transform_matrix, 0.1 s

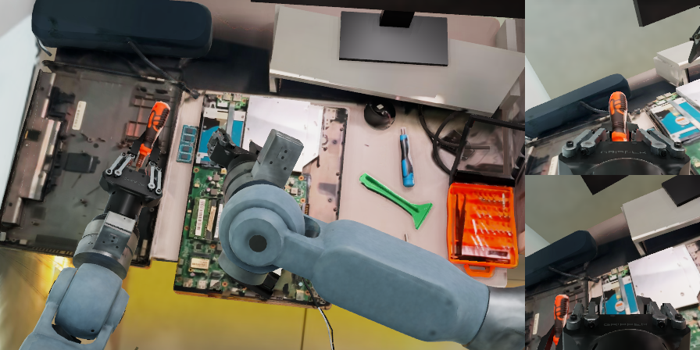R 496 12 133, 67 11 -74, -29 -87 -40, 49. L 521 150 86, 91 -20 -35, -32 -89 -32, 19. Camera 114 -13 1063, 33 -1 -94, -4 -100 0
right matrix: 0.687 -0.290 0.666 0.496 -0.478 -0.871 0.114 0.012 0.547 -0.396 -0.737 0.133; gripper: 0.049
left matrix: 0.251 -0.318 0.914 0.521 -0.407 -0.891 -0.198 0.150 0.878 -0.323 -0.353 0.086; gripper: 0.019

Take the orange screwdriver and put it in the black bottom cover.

right matrix: 0.723 -0.272 0.635 0.495 -0.430 -0.897 0.106 -0.021 0.541 -0.350 -0.765 0.130; gripper: 0.044
left matrix: 0.328 -0.290 0.899 0.547 -0.335 -0.926 -0.176 0.175 0.883 -0.244 -0.401 0.087; gripper: 0.000
